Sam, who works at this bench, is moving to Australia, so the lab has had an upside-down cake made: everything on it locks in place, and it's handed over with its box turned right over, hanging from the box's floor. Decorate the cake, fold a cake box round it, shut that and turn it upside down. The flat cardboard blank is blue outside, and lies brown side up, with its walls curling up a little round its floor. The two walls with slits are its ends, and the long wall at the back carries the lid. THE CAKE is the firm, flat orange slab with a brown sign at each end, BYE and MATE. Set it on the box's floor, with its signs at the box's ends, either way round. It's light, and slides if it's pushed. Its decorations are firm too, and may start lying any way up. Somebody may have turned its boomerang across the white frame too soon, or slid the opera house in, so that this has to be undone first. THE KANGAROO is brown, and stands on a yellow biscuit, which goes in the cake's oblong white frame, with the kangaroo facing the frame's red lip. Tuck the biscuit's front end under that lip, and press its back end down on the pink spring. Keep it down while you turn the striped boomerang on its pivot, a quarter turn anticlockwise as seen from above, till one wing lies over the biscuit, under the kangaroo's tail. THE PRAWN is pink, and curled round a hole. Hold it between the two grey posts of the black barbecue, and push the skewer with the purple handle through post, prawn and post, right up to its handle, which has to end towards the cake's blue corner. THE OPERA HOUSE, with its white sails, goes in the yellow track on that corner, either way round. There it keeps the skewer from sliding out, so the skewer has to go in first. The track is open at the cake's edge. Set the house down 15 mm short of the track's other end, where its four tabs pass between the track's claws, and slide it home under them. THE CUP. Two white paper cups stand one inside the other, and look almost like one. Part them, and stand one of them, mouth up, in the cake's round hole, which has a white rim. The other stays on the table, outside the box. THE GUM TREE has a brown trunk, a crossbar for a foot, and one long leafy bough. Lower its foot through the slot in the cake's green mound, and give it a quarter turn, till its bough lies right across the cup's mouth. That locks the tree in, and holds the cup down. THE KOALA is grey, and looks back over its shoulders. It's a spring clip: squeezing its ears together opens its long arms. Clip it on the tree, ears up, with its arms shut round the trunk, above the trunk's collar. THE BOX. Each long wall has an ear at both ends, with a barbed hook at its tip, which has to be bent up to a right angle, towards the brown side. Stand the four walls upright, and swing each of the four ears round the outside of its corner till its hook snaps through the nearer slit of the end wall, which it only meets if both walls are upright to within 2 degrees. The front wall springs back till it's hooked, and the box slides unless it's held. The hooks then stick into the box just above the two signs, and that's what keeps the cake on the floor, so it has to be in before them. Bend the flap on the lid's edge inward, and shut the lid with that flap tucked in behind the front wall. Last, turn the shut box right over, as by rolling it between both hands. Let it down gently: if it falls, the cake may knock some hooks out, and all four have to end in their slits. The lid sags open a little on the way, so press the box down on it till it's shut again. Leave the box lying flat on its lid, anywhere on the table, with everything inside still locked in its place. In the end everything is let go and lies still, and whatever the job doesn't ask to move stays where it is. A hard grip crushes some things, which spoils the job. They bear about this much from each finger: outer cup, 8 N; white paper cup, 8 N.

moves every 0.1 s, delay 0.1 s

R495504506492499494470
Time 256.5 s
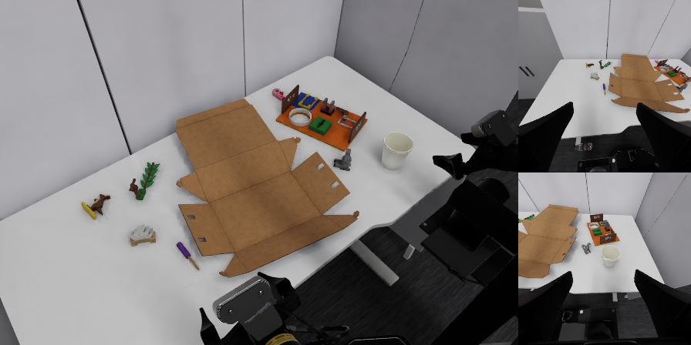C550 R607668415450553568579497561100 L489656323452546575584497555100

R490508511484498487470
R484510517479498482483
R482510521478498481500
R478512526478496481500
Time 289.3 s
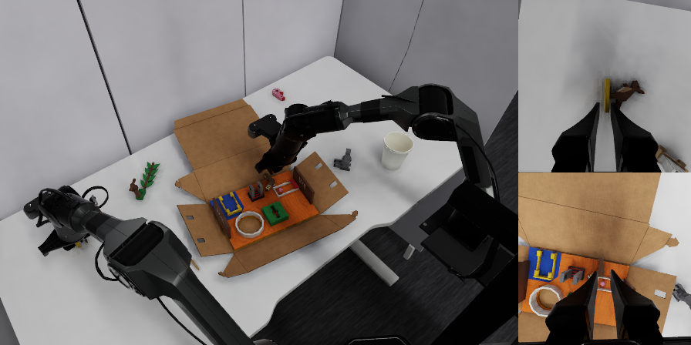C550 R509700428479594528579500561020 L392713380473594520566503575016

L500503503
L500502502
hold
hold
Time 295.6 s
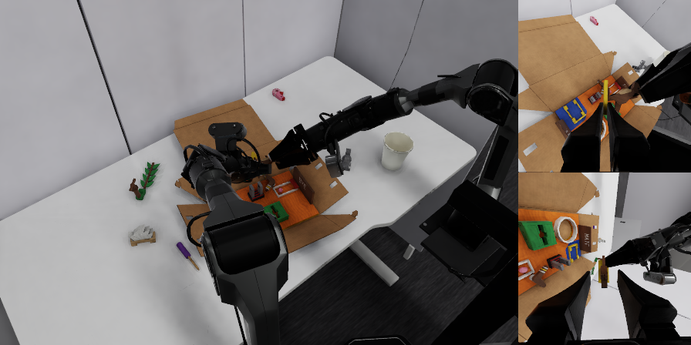C550 R509674410413539470468409473043 L496679408535574558594473478005

R492503499
R491503499
R490503498
R490503498
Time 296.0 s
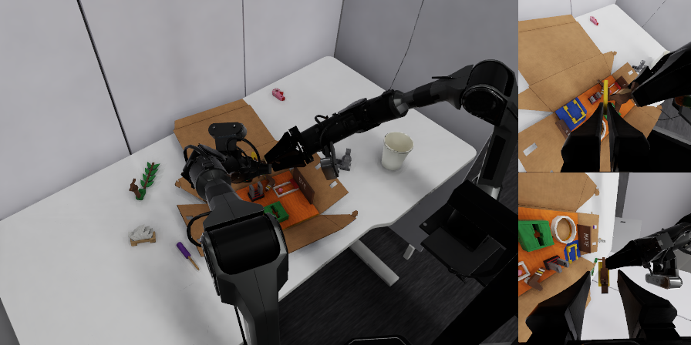C550 R506675409413539470468409473043 L496679408535574558594473478005

R493502499
R495501500
R497501500
R498500500
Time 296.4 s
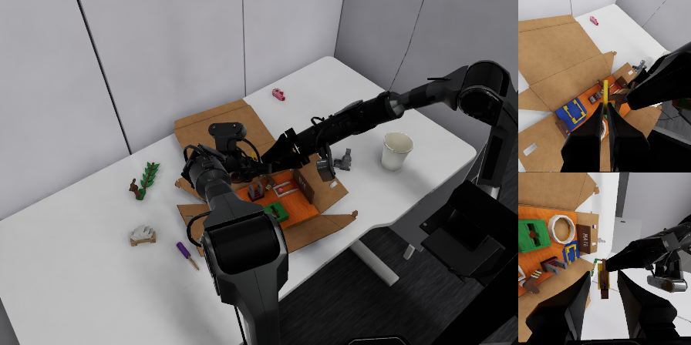C550 R505676409413539470468409473043 L496679408535574558594473478005

hold
hold
hold
hold
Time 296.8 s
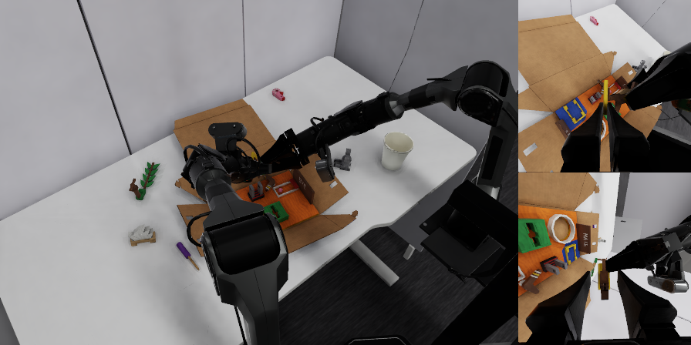C550 R504676409413539471468409473043 L496679408535574558594473478005

R500500500501501500460
R500500500501500500460
R500500500501500500472
R501499500500500500489
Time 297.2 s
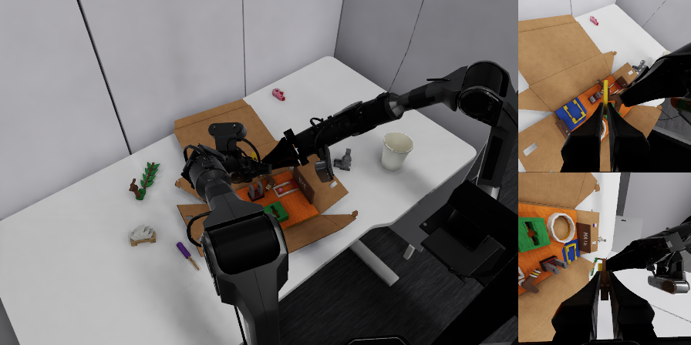C550 R504676409413539472468409473012 L496679408535574558594473478005

R501499500500500500489
R501500500500500500489
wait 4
L500500500500500500514
L500500500500500500511
L500500500500500500508
hold
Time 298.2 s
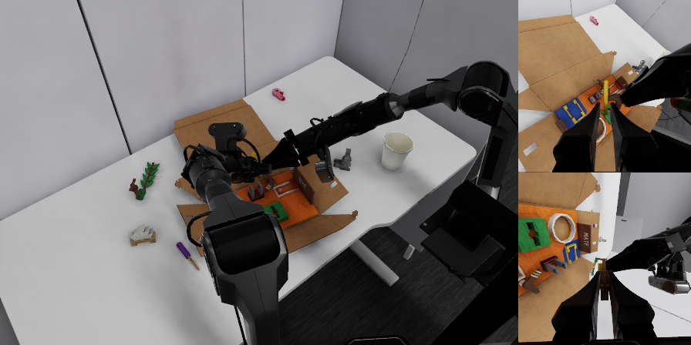C550 R504677409413540472468409473012 L496679408535574558594473478015

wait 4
L495489492
L490478483
L486470476
L484469473
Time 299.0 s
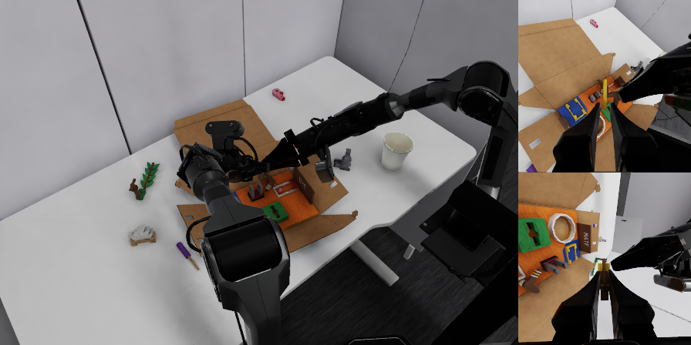C550 R504676409413540472468409473012 L494675405535573559594473478015

L489480481
L494490491
L497496498
L499498501
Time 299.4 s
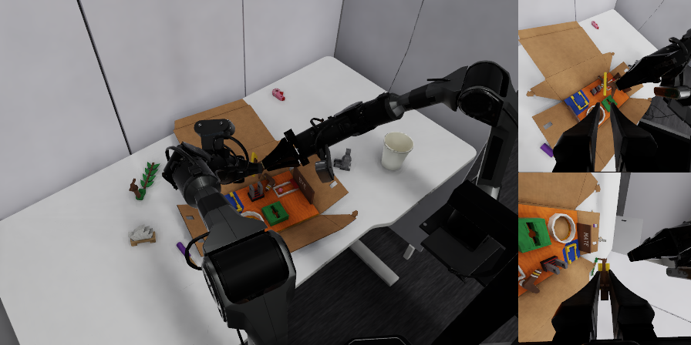C550 R504676409413540472468409473012 L491669399535573558594472479015

L498497501
L498497501
L498498501
hold
hold
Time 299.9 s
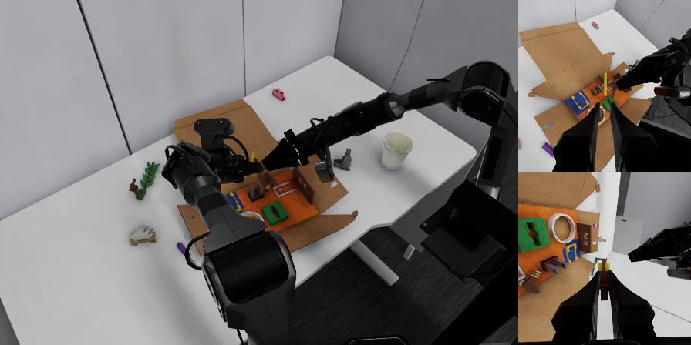C550 R504676409413540472468409473012 L491668399535574558594473478015

hold
hold
R502504503499511498490 L503506506495492495485
R504508507497521496490 L505512511490484490485
R506513510496529493490 L507517515486478485495
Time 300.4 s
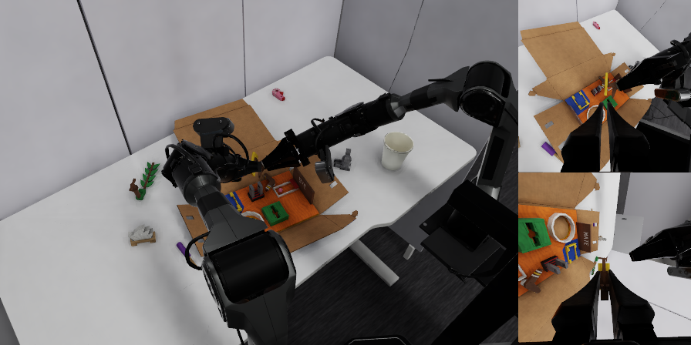C550 R504676409412540476466409475012 L491668399534574558594470483002

R507516514495531491490 L507521518484476484500
R509517515492530488490 L507522519484476484500
R510518514490528486490 L507521520484476485500
R511518512486526485490 L507521519485476485500
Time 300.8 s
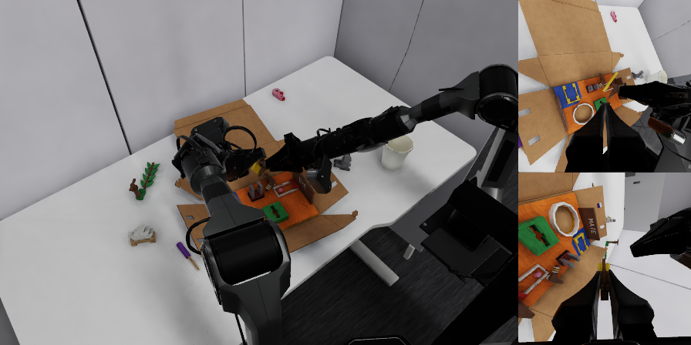C550 R506681413412548502452412493012 L494674404534578553587453513000

R510517511484524484490 L507521519485476485500
R508513510480523485490 L507521519485476485500
R508512508477522486490 L508521519485476485500
R508513506473521486490 L508521519485476484500
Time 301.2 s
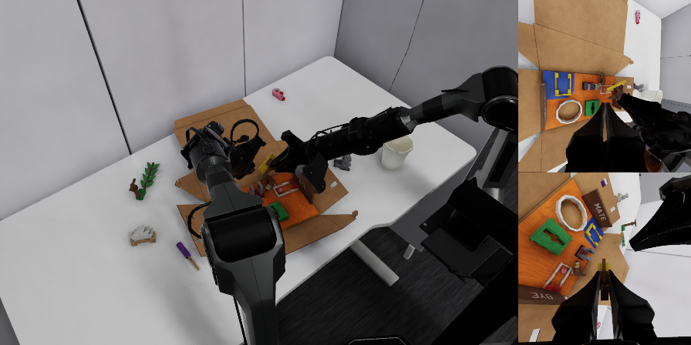C550 R510685416424563515440423523012 L496680409534581547571445544000

R508516506470521486490 L509521518484476484500
R508518505469518487490 L509521518484476484500
R508519506469517488490 L511521517484477484500
R508518505469514490490 L511522516484477484500
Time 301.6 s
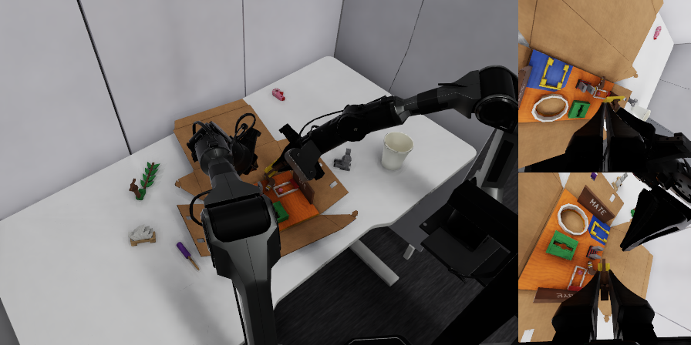C550 R512688418436576509441444557012 L498686416535583544544444570000

R507517504468513491490 L512522515483477484500
R507516503468511494490 L512522515483477484500
R506515502468510495490 L512521515483478484500
R505515501471508497490 L512521515484478484500
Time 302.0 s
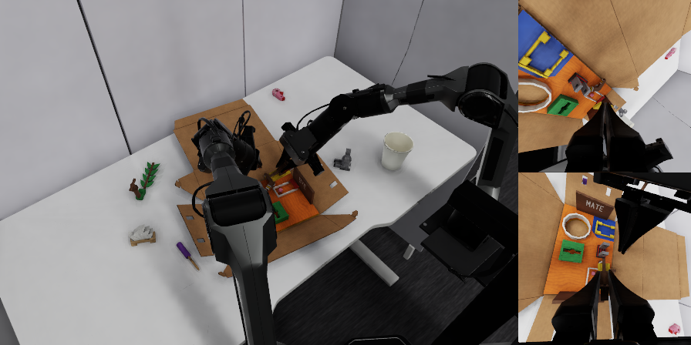C550 R514692420442581491448472581012 L500692421539583539514453587000

R505516500473507498490 L512521515484478483500
R504523500480505499490 L513521516484477483500
R503530499486503499490 L514520516484477482500
R503526498492500498490 L515520516483476482500
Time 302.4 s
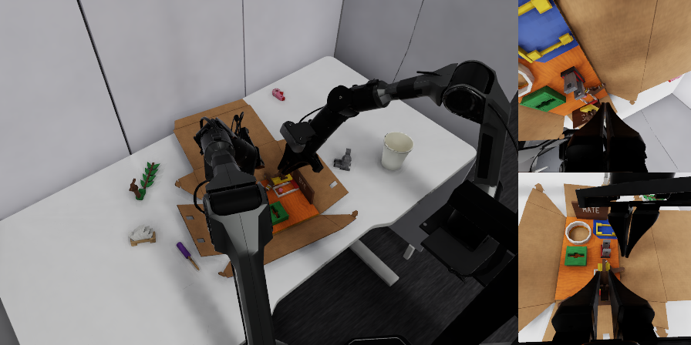C550 R515696421441577476456494590012 L502698426543583536484468593000

R504518497495499498490 L515519516483477482500
R503510499497499498490 L512514511489484487500
R503507498 L510508505494492492500
R503507498 L508504501498498497500
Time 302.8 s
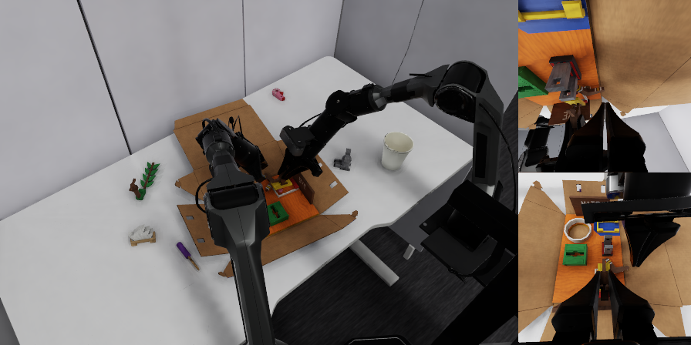C550 R515700421441576474457498590012 L504703431548581534458487590000

R503506498 L507502501
R503505498 L507502501
R501503499 L506502501
L505502500
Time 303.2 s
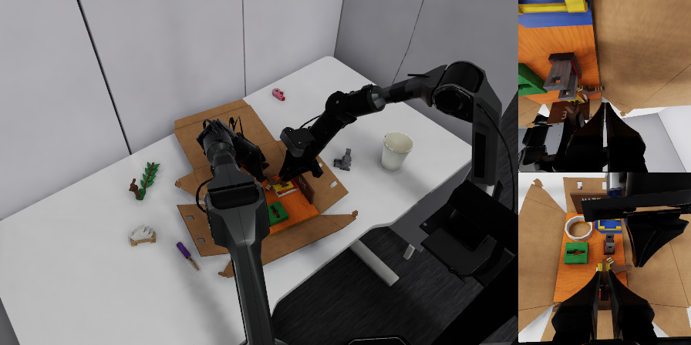C550 R516701421442577472456500590012 L505703431548581534458488590000

L503502500
hold
hold
hold
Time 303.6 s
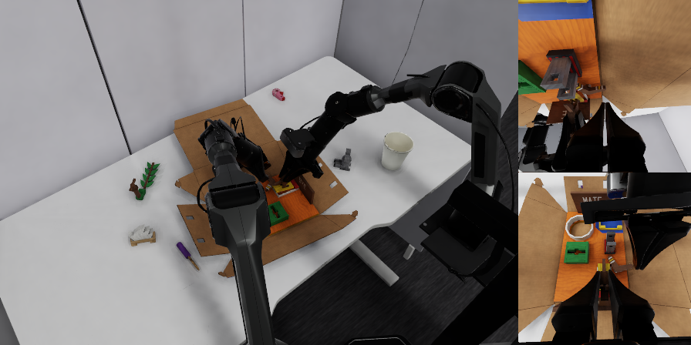C550 R516702421443577472456501590012 L506703431549581533458488590000

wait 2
R500502501
R500504501
R501506501
R501508501
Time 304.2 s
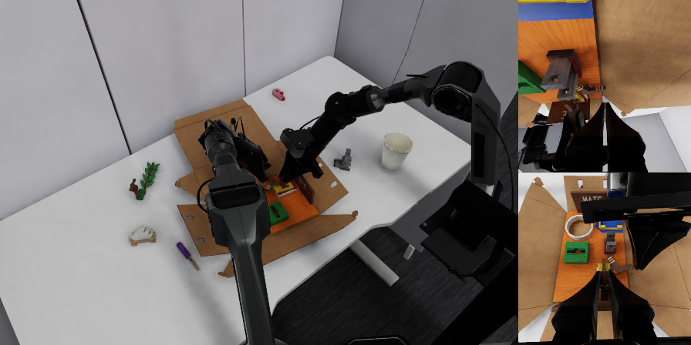C550 R516702421443577471456500590012 L506703431549581533458489590000

R502507502501501499490
R503507503
R504505503502502497490
R505505503503501496490
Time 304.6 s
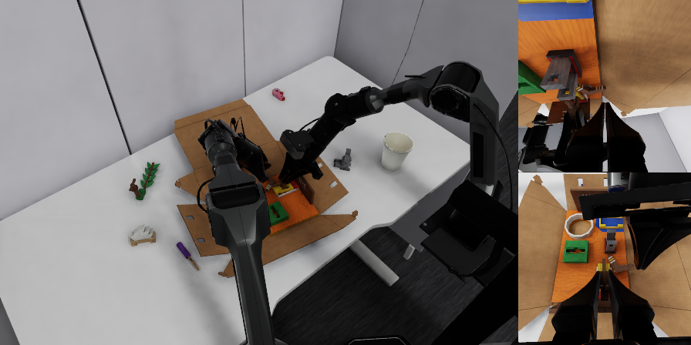C550 R516703421443577471455501589012 L506703431549581533458489590000

R506505504503501496490
R507505504503500497490
R505503503503500498490
R504502502503500498490
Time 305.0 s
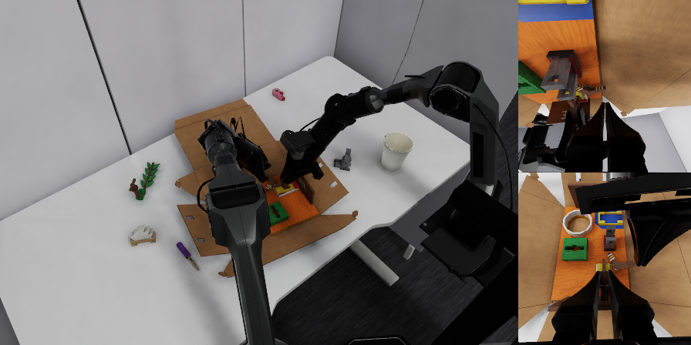C550 R517704421444578472456501590012 L506703431549581533458489590000

R504505502503500496490
R504506501504500493490
R504508500505500492490
R504509499505499491490
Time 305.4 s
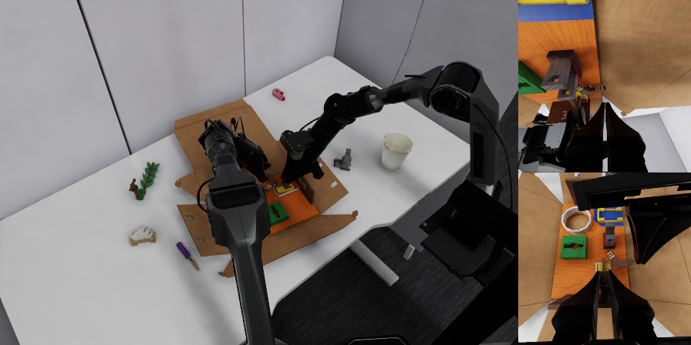C550 R517705422448581474457501590012 L506703431549581533458489590000

R505511498504499490490
R505512498504499490490
R506514497503499489490
R507515497503499489490
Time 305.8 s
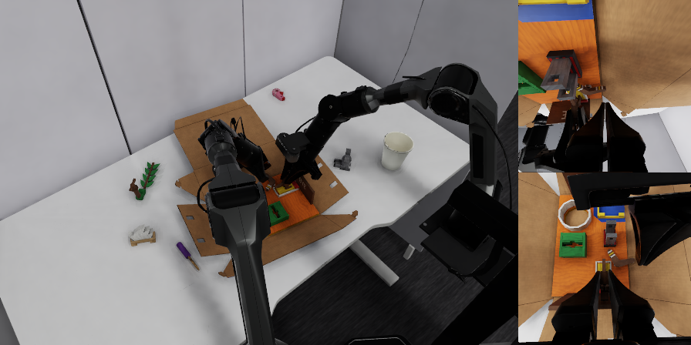C550 R517705422453585477456500590012 L506703431549581533458489590000

R507514497502499491490
R508514497501499493490
R508514497500499495490
R508514496500499495490
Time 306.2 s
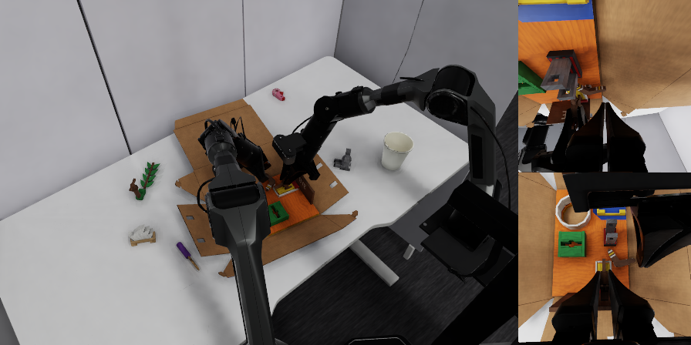C550 R517705422457588479456500590012 L506703431549581533458489590000

R508514497500499495490
R508514497500499495490
R508513498500499495490
R508513497500499495490
R508513497500499496490 L505507503
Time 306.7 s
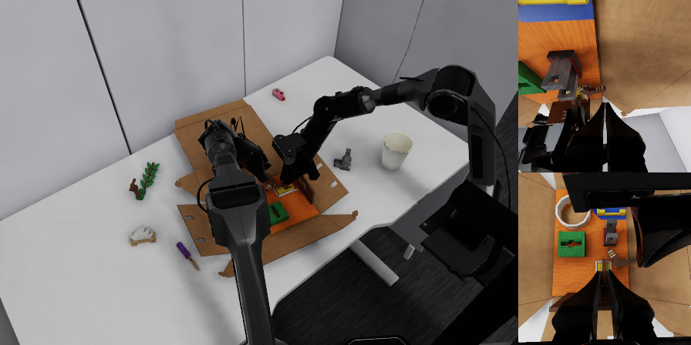C550 R517705421457588479456500590012 L506703431549581533458489590000

R508513497500499496490 L510515507
R508513498500499496490 L515521509
R508513498500499496490 L516522512
R508513498500499496490 L506513509502504504500
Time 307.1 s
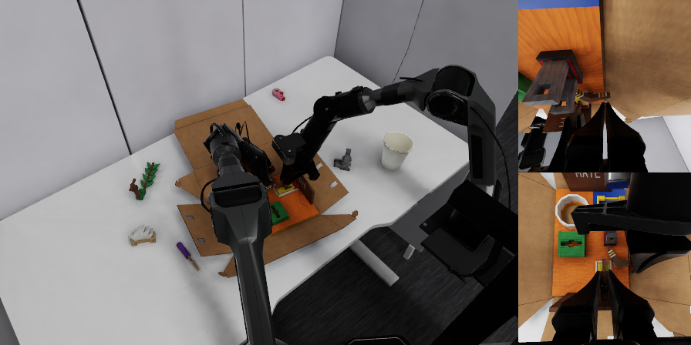C550 R517705421457588479456500590012 L510709432549581531458491590000

R508513497500499496490 L496506506503508508500
R508513497500499496490 L488501500504511511500
R508513497500499496490 L484500496505514514500
R508513498500499496490 L484501491504515515500
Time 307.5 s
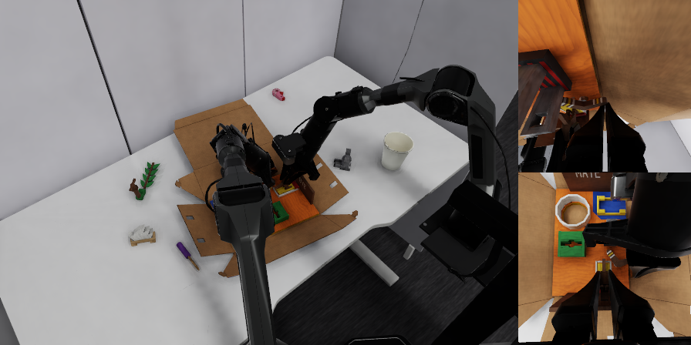C550 R517705421457588479456500590012 L511712433547583531465486592000

R508513498500499496490 L482500489504516516500
R508513498500499496490 L484501486503515515500
R508513497500499496490 L486502484503515515500
R508513497500499496490 L489502484503514514500
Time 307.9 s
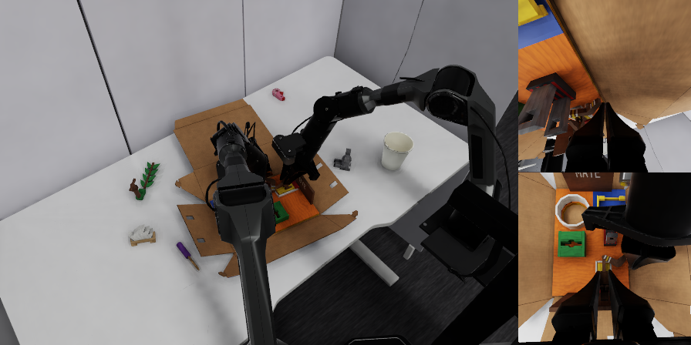C550 R517705421457588479456500590012 L507712430540588528482478596000

R508513497500499496490 L491502485503514514500
R508513498500499496490 L493501490502510510500
R508513498500499496490 L495501494500506506500
R508513498500499496490 L496501495499503504500
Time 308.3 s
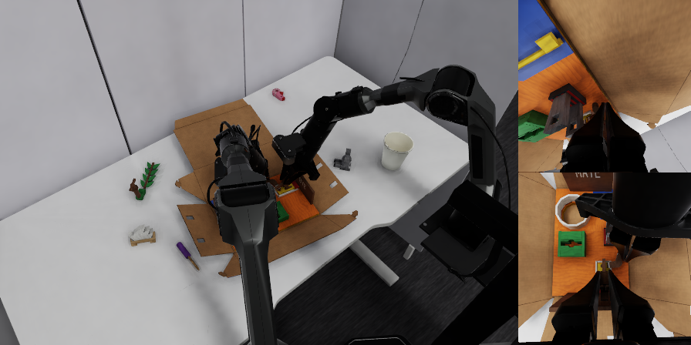C550 R517705421457588479456500590012 L505712427533591527496473596000

R508513497500499496490 L497501496499503503500
R508513497500499496490 L496496497499502502500
R508513497500499496490 L494492497
R508513498500499496490 L491483495
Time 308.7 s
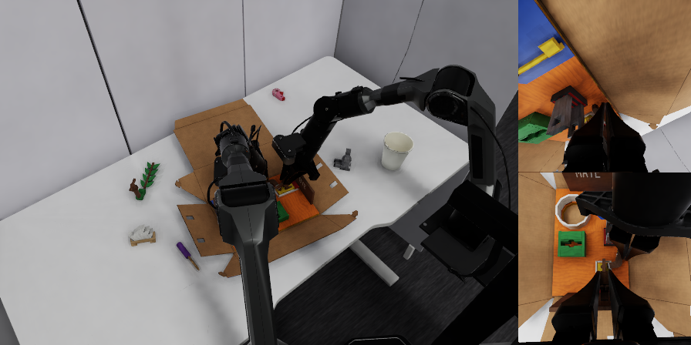C550 R517705422457588479456500590012 L504712427532591526498473596000

R508513498500499496490 L488474493
R508513498500499496490 L486467492
R508513497500499496490 L486464493
R508513497500499496490 L487473498
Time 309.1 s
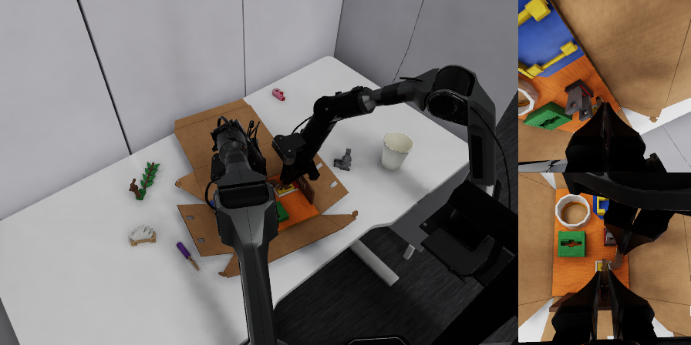C550 R517705421457588479456500590012 L503706424532592523500475597000

R508513497500499496490 L490482501
R508513498500499496490 L493490502
R508513498500499496490 L493493502
R508513498500499496490 L494493503
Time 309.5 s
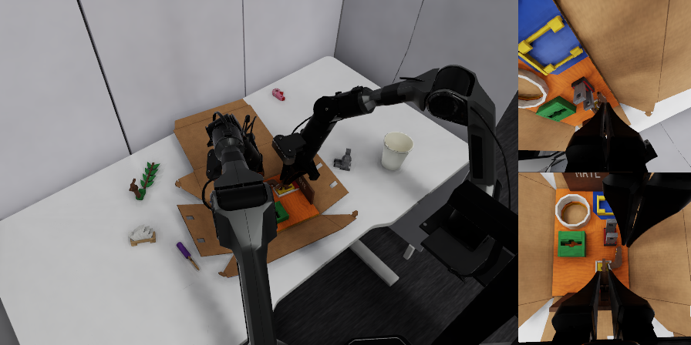C550 R517705421457588479456500590012 L501703423532592523500475597000

R508513497500499496490 L494492503
R508513497500499496490 L495493503
R508513497499499496490 L497495502
R508513498500499496490 L498497501
R508513497500499496490
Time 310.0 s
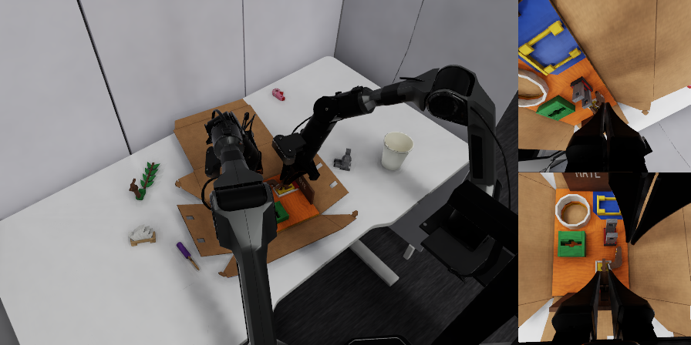C550 R517705422457588479456500590012 L501701424531592525500474597000

R508513497499499496490
R508513497499499496490
R508513497500499496490
R503506498500500498490
R499500500500500500490
R500500500500500500516
R500501499500500500516
R500501499500500500512
hold
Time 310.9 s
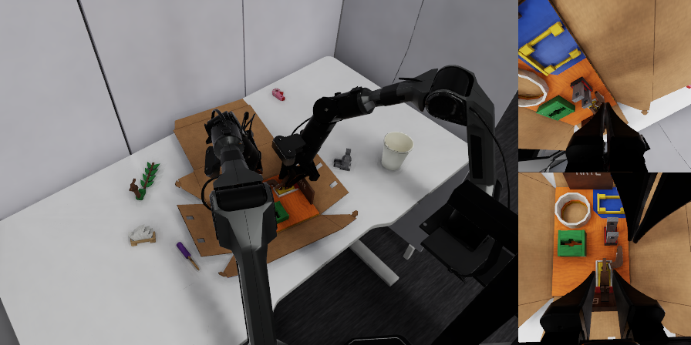C550 R517706421458588479456501590027 L500701424531592525500474597000

R500498500
hold
R499498500
R499497500
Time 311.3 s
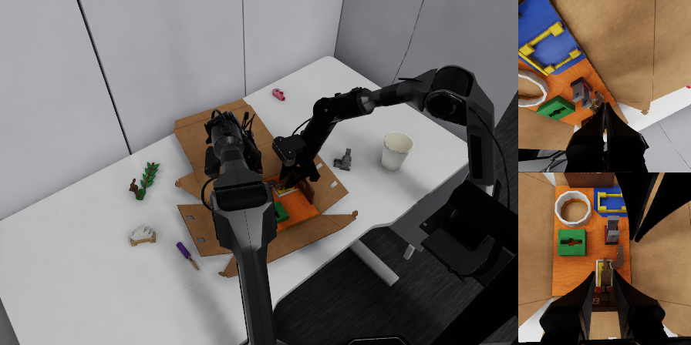C550 R517707421458588479456501590027 L500701424531592525500474597000

R505484503
R512471507
R517461510
R520457512
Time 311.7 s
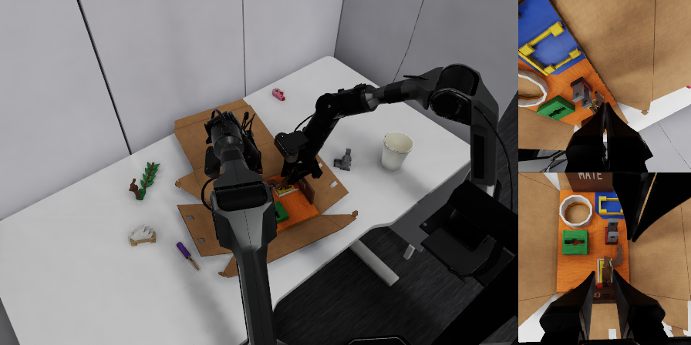C550 R519702422458588478456501590027 L500701424531592525500474597000

R514469509
R506481505
R501491503
R500494503
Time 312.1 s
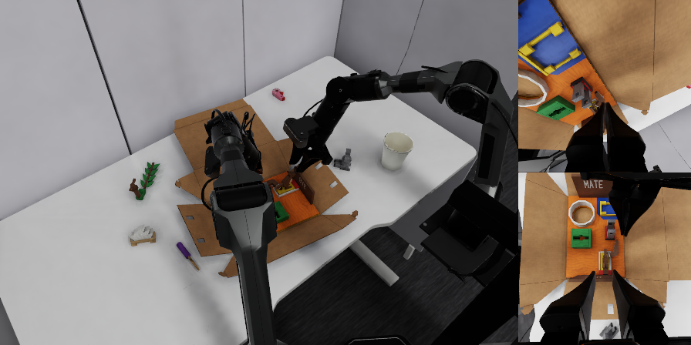C550 R523694424458588478456501590027 L500701424531592525500474597000

R499494503
R499494503
R499495503
R500496502
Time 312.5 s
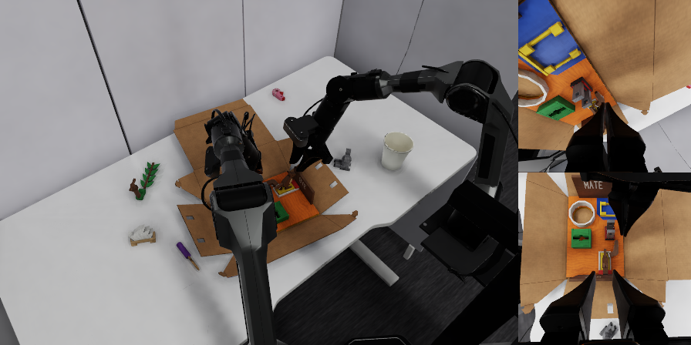C550 R523693424458588478456501590027 L500701424531592525500474597000

R500498501
hold
hold
hold
R500500522501509502512 L484497484501508504521
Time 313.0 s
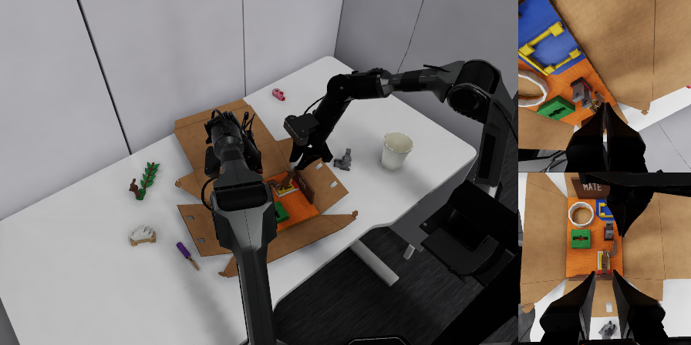C550 R523693424457588479456500590027 L500701424531592525500474597000

R499500543501519504512 L469493468502516508521
R499501563502528507506 L457492455503523512515
R497504574502533508500 L453493450503525513500
R497508570502531508500 L455498449501526512500
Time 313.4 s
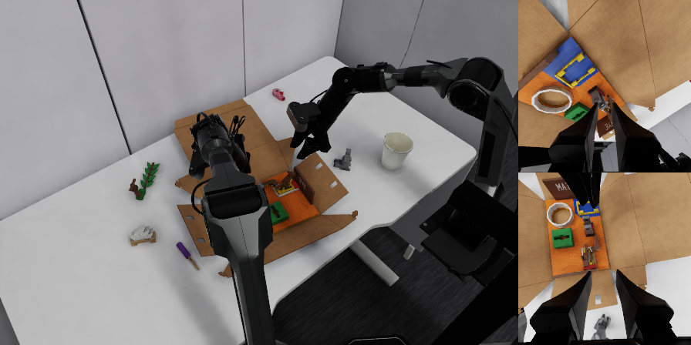C550 R524692438451586489474498597038 L490697415528593524516471594020

R496511564501529508500 L456502449499526511500
R496513561501528508500 L457507449497526510500
R496514562501529508500 L457511448496526510500
R497515564501530508500 L457516448494526509500
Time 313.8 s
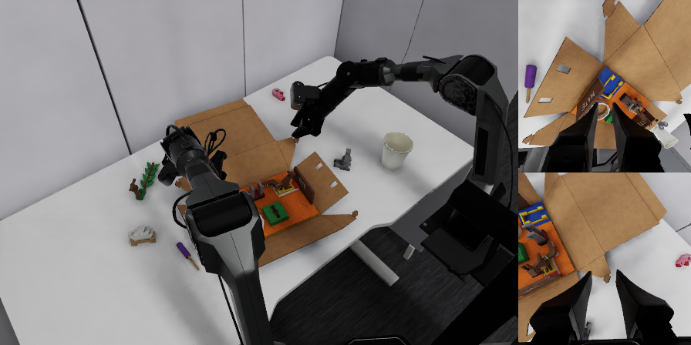C550 R524694459444582508507495600038 L475696399522596518544474586020

R498515566501530508500 L457520449492526509500
R499515567501530508500 L457522449491526509500
R500515568502529507500 L458523448490526508500
R500515567502529507500 L473517464493519505500
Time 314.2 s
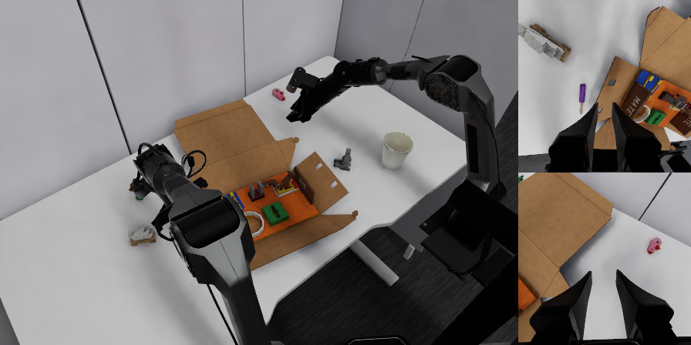C550 R523698479443577527539496592038 L460700384514599506568485572020

R500515567502529507500 L488511479495511502500
R500515566502530508500 L500508491497504500500
R501515566503530508500 L504507496498502499500
R501511545502520506500 L504507496
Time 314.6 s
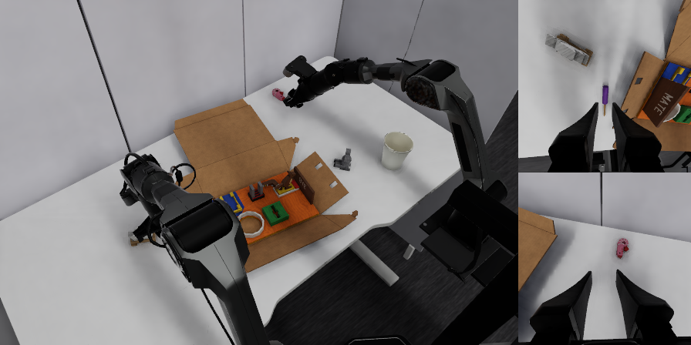C550 R523702501450573547567499574038 L453702377511599501576491564020

R500508523502510503500 L504506497
R498505508 L504505498
R497504502 L502504499
R497504501 L502503500
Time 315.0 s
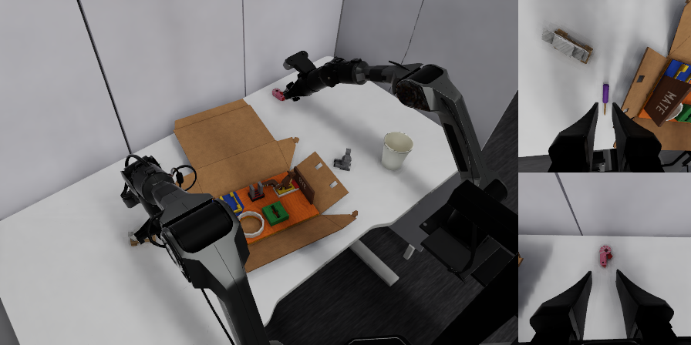C550 R524704509455571554577500564038 L454703376512599500576491564020

R497505500 L501502500
R497504500
R497502500
hold
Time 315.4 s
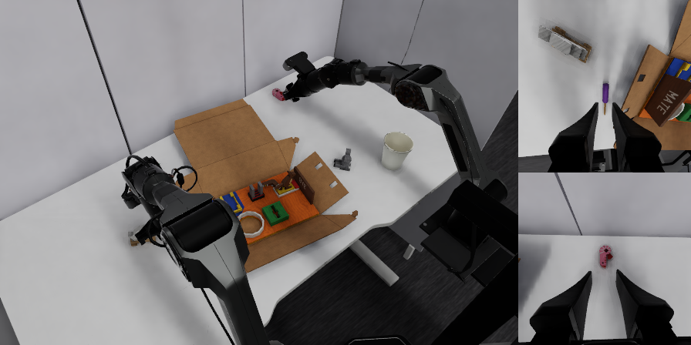C550 R524705510455571554577500564038 L454704376512599499577491563020

hold
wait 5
R495507506500499500500 L501510501
R491513511499498500500 L502519501
R491514510 L502520501
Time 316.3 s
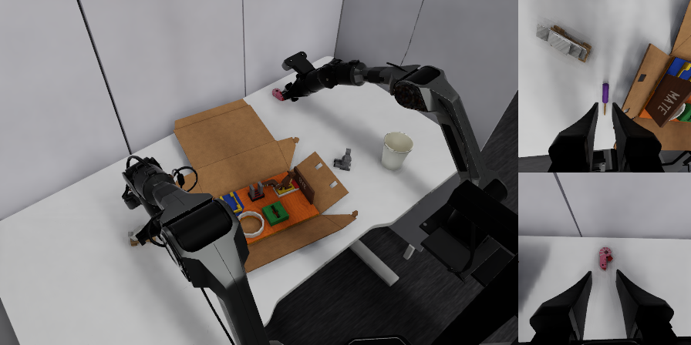C550 R522705511454570555577500564038 L455705376512599499577491563020

R493515507498498499500 L502518501
R495514506 L501514502
R496513507 L501513502
R498510505498499500500 L501510502
